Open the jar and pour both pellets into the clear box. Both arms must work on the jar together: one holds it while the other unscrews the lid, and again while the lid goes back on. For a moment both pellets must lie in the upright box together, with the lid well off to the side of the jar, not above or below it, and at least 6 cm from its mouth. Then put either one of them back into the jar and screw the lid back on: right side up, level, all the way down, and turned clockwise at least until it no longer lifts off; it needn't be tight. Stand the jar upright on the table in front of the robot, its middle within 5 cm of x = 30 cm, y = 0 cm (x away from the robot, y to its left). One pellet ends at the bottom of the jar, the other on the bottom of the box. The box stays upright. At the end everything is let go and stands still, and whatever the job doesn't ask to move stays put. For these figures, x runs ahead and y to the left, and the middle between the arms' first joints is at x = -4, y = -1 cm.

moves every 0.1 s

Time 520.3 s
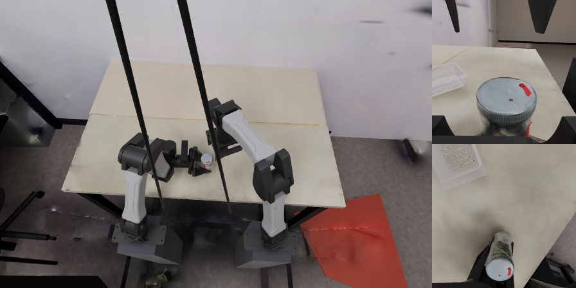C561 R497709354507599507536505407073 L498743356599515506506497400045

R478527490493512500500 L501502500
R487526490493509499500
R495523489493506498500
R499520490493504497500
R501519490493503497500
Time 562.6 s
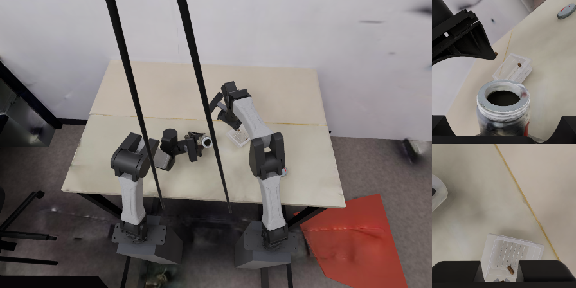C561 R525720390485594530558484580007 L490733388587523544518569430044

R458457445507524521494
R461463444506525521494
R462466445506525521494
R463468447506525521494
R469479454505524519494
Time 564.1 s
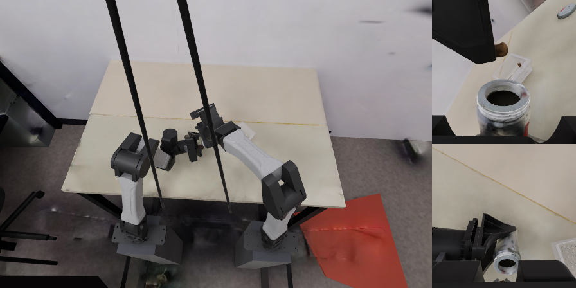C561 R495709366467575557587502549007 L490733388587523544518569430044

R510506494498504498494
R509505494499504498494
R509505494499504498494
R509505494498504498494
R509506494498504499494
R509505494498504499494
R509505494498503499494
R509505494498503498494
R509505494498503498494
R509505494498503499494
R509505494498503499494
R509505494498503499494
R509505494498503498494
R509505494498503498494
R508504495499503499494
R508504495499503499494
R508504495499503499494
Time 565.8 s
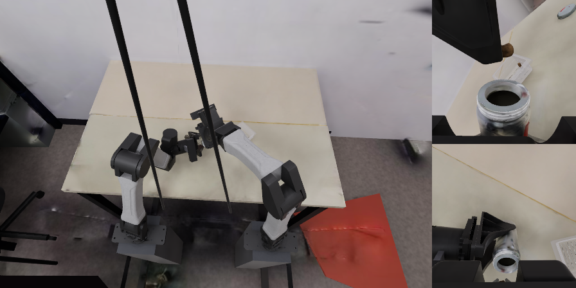C561 R495710366468576556587501548007 L490733388587523544518569430044

R508502496499503499494
R507502496499503499494
R507502496499503499494
R506506502499503499494
R505511508500503499494
R504515511499503499494
R504517511499502498494
R505513508
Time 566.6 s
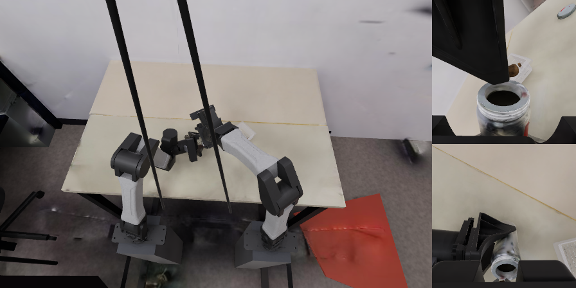C561 R495714368468577556588501548007 L490733388587523544518569430044

R504508508
R503506508
R503507508
R503508508
R503508508
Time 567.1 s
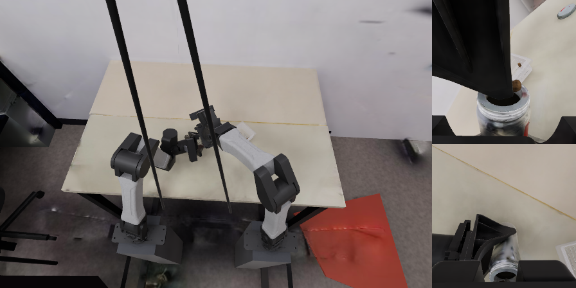C561 R494717370469577556588501548007 L490733388587523544518569430044

R503507509
R503504507
R504502506
R504499505
R504499505
R504499505
R504499505
R504499505
R504499505
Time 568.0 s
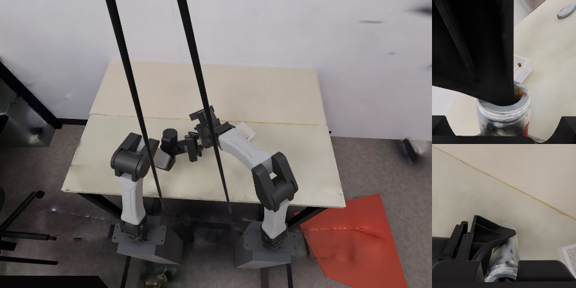C561 R494719371469577556588501547007 L490733388587523544518569430044

R504499504
R502499503
R501499502
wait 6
R500499501500501500514
R500499501500501500510
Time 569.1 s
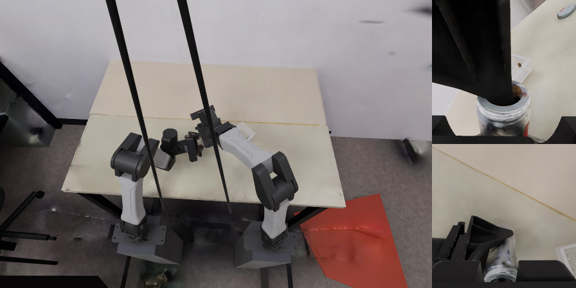C561 R495719371469577556588501547014 L490733388587523544518569430044

R500499501500501500509
R500498501
R500498501
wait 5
R502497497
R503495495
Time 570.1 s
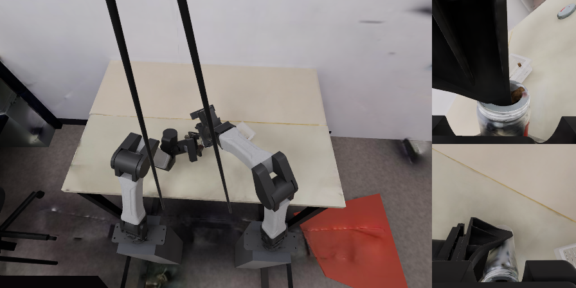C561 R495719372470577556588501547015 L490733388587523544518569430044

R506487491
R509479487
R520470484499502501540 L500500499
R529462484499503501540 L500500499498500500490
R543465486495505500540 L503501493494502498490
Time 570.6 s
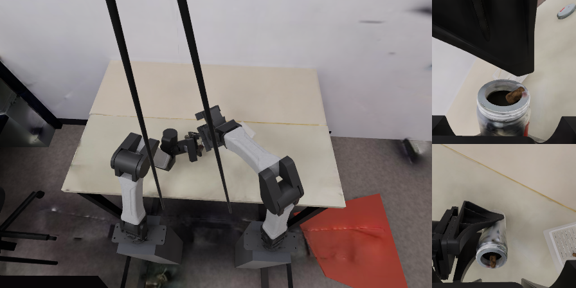C561 R503714366476582552590500543058 L490733388587524544517568429044

R550473488492505500518 L505501488489503496490
R556486490490505499505 L509499481484506493490
R557496489489504499500 L512497476480507490490
R557506488488503499500 L514493473479508489490
R557513487487503499500 L515492471478509488490
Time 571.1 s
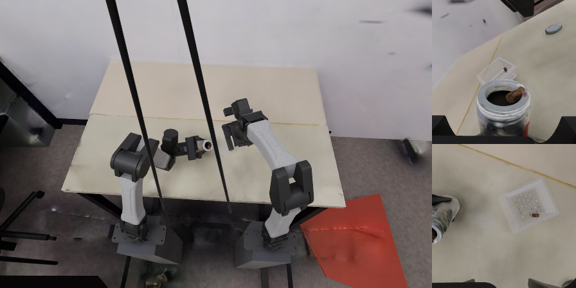C561 R530713362488591539596500529070 L493737381590527534517549415044

R558522484486502498500 L515492470477509488490
R559530480483502497500 L515493469476510488490
R560539477480502496500 L515494467475510488490
R560543476479502496500 L515495467475510488490
R557542477481502497500 L515498467475510488490
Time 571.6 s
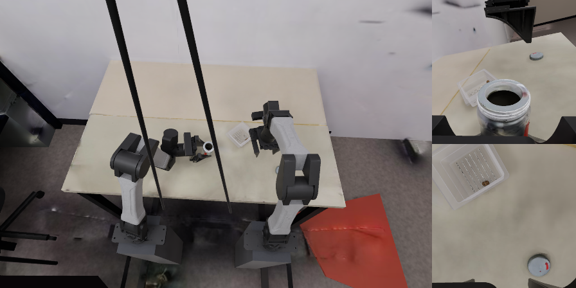C561 R558723358497598520599500517070 L497736372596520519514523404044

R554539478482501497500 L514504466473510490490
R546538478486499498500 L510514468475508493490
R540538480489498498500 L508517473480507495490
R529534483493497499500 L506519479486505497490
R521532485495496500500 L505520483490504499490
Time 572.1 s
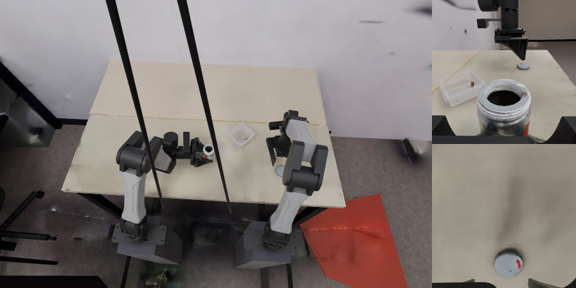C561 R576736354499600508599500512070 L499740366598515511510502401044

R512525485495496500500 L505517486493504499490
R506519486496496501500 L505513488495504500490
R502513488496497501500 L505509490496503500490
R499509489497497501500 L505505491497503500490
R498508489497498501500 L505504491497503500490
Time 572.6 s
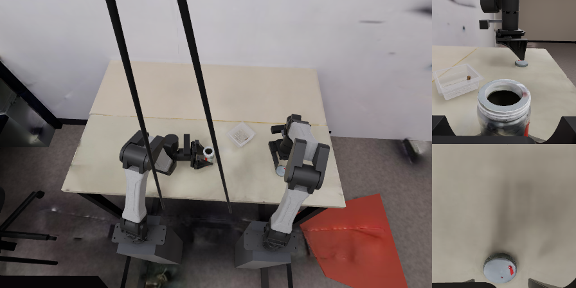C561 R579740353499600507599500514070 L499743365598515509510499400044

R498507489497498501500 L505504492497503500490
R497507489497498501500 L505504492497503500490
R497507489497498501500 L505504492497503500490
R497507489497498501500 L505503492497503500490
R497507489497498501500 L505503492497503500490
R497507489497498501500 L504503493498502500490
R498505492 L503503494
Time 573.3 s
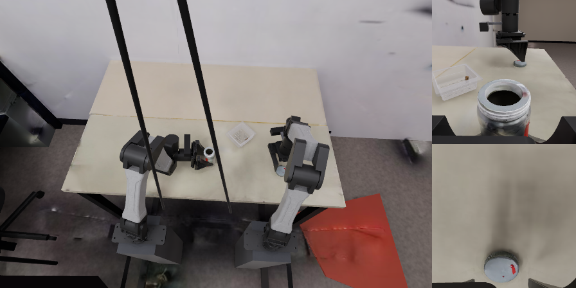C561 R579742351499600504599501515070 L500743364598515508509499400043

R499502497 L503503494
L503503494
L503503494
L503503495
L502503495
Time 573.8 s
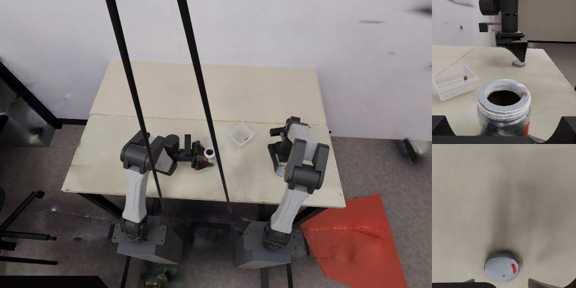C561 R579742350499600504599501516070 L500743364599515508508498400043

L501502496
L501502496
L501502496
L501502496
L501502496
L501502496
L501502497
L500502498
L500502498
L500502498
R498508503 L500502498
R496515505 L500502498
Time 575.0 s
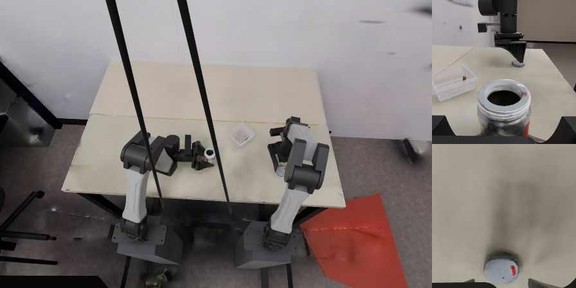C561 R579743351499600505599500516070 L500743363599515507508498400043

R496522502 L500502498
R496526496 L500502499
R496518495 L500502499
R496509496 L500502499
R497504498 L500502499
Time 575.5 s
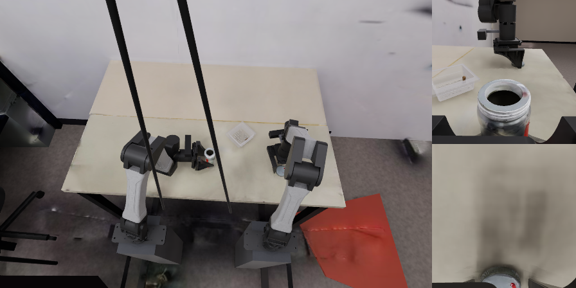C561 R579748352499600506599500516070 L500743363599515507508498400043

R497500499 L500502499
R497500500498501500460 L500502499
R497500500498501500460 L500502499
R497500501499501500460 L500502499
R498500501499501500460 L500502499
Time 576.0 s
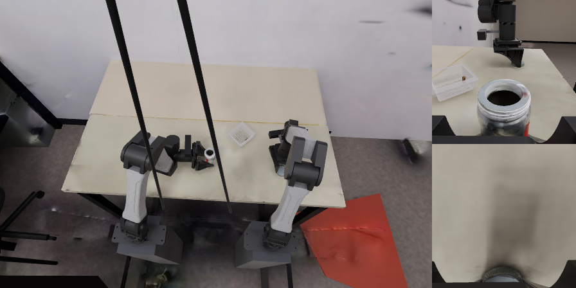C561 R579748352499600505599500516048 L500743363599515507507498400043

R498500501499501500460
R498500501499501500460 L500502499
R497495501
R496490501
R491478503
R487465505
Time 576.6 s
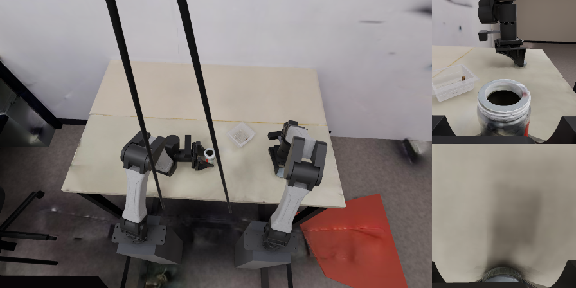C561 R577747348497600499599503516048 L500743363599515507507498400043

R476454513506501500490
R467445518510502501490
R454444519513503502490
R444449518513504503490
R437453514512504505490
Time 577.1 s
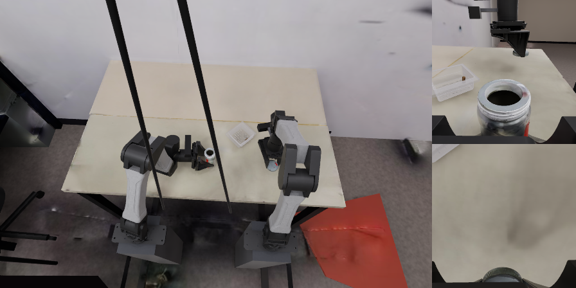C561 R562732351497600505598502520048 L500743363599515507507498400043

R434455511512505507490
R434454510512506507490
R433452510512507508490
R433453510511507508490
R433454508511507508490
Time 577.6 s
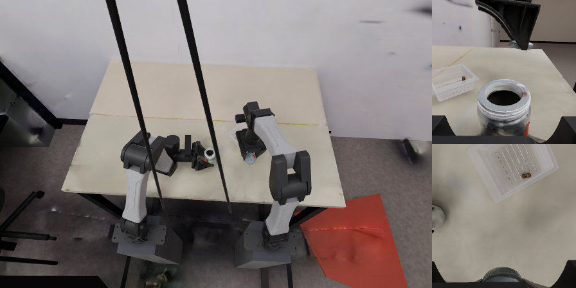C561 R536719354492599515598505521048 L500743363599515507507498400043

R434460507511507508490
R435465506510506508490
R439473505509506508490
R443481505508507507490
R452491506506507506490
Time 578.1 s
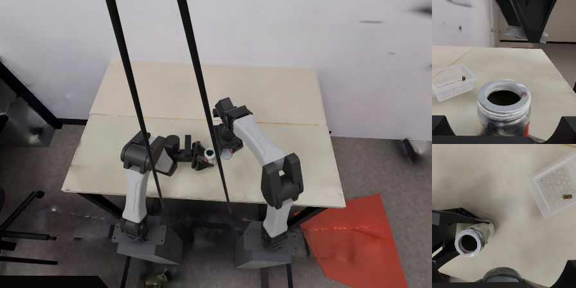C561 R512712354484595525597511521048 L501743363599515507507498400043

R458497507505506504490
R469500507503506502490
R476500507503505501490
R483497508503505501490
R487495508503504501490
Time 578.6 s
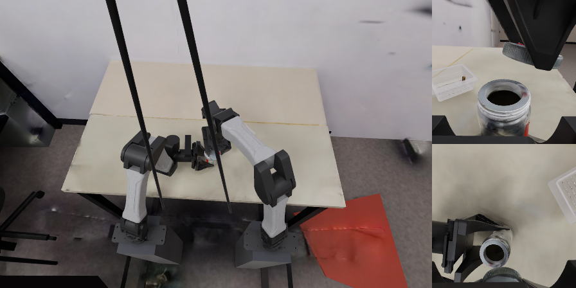C561 R502715354483595526597513519048 L501743363599515507507498400043

R490493508503504501490
R492493508504503501490
R493492508504503501490
R494493507503502501490
R494493506503502501490
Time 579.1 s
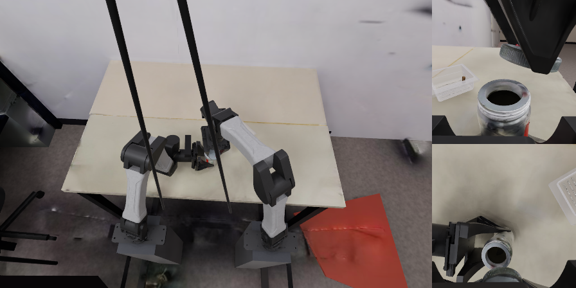C561 R501715355483595526598513518048 L501743363599515507507498400043

R494493506503502501490
R494493506503502501490
R494493506503502501490
R494493506503502501490
R495493506503502501490
R497495504
R499498502
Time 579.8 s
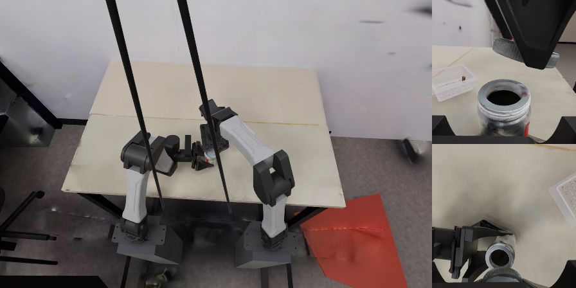C561 R500713356482594529598513517048 L501743363599515507507498400043

hold
hold
R499510502
R498521503
R501529499
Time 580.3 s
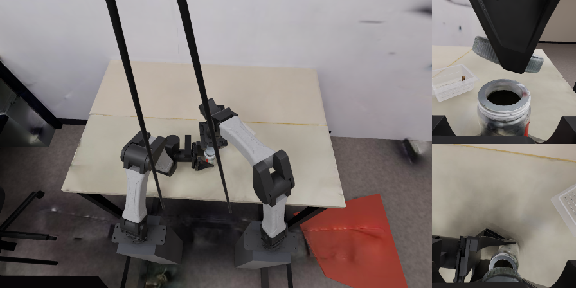C561 R498714360480592534597515517048 L501743363599515507507498400043

R507535490494500496490
R506532490494500496490
R504526493496500497490
R501519498497500497490
R500515501496500497490
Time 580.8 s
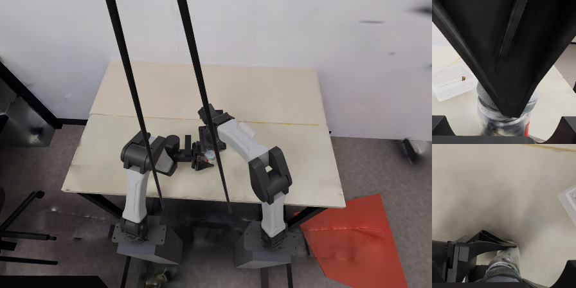C561 R497722359481593532598515517048 L501743363599515507507498400043

R498512504494500495490
R496510507492500494490
R496510508494500495490
R497509507492500493490
R497509506488500491490
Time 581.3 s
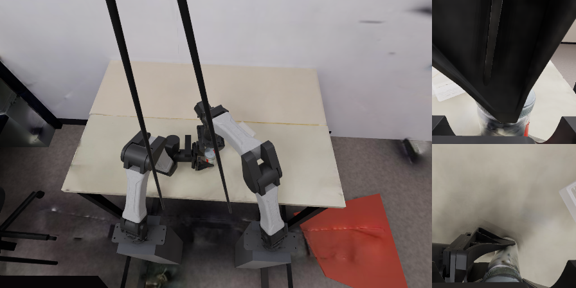C561 R497722360489597519598508515048 L501743363599515507508498400043

R497509506486500489490
R498510504486500489490
R499508503491500492490
R500507502496500496490
R500507502499508498490
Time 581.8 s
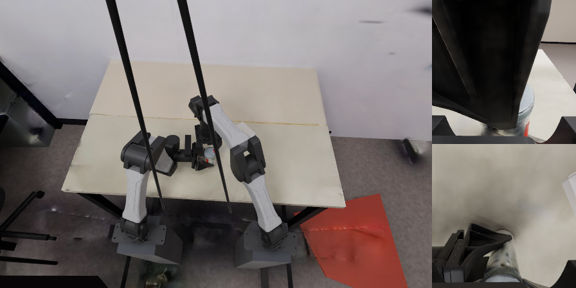C561 R497723360500600503599500515048 L501743363599515507508498400043

R500507502501516500490
R500507502500524500490
R500507500500529500490
R499507500499531500490
R499506500499533501490
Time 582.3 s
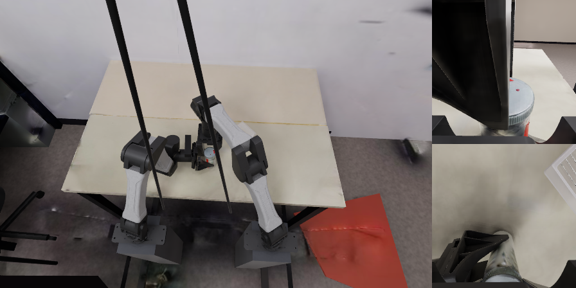C561 R497723360503600505600498491048 L501743363599515507508498400043

R499506499499533501490
R499505499499534501490
R499505499498534501490
R498504500498534501490
R498503499499534501490
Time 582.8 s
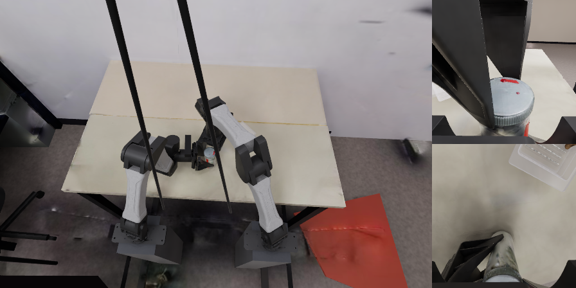C561 R496723360505600504590498457048 L501743363599515507508498400043

R498503499499534501490
R499502500499534501490
R499502500499534501490
R499501500499534501490
R500501500499534502490
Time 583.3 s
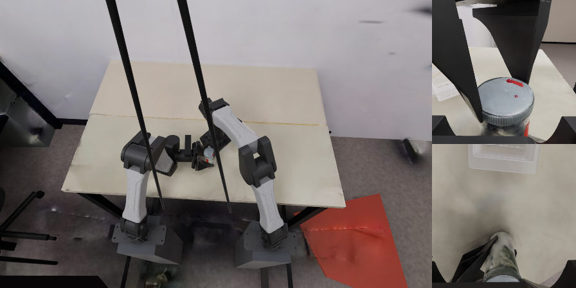C561 R496723360507600503569497427047 L501743363599515507508498400043

R500501501499525502490
R499501500499517502490
R499501500499511502490
R499501500499509502490
R499501500500507502490
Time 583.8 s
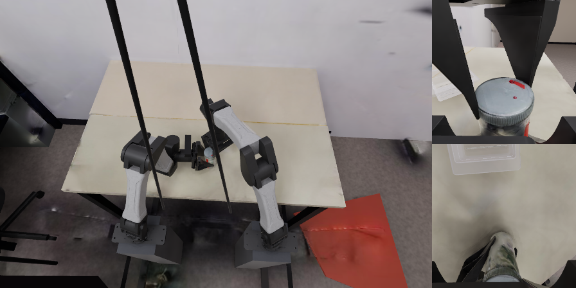C561 R496723360508600502559497419047 L501743363599515507508498400043

R499501500500507502490
R500501500500506502490
R500501500500506502490
R500501500500505502490
R500501500499505502490 L499502500499501500532
